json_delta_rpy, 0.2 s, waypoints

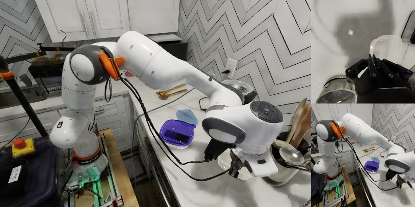R 512 -427 54, 18 8 -98, 90 39 20, 8. Camera 107 -560 593, 36 73 -58, 89 -46 -2

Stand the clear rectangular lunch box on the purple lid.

{"arm": {"position": {"x": -0.3, "y": 0.0, "z": 8.9}, "grip": 0.00}}
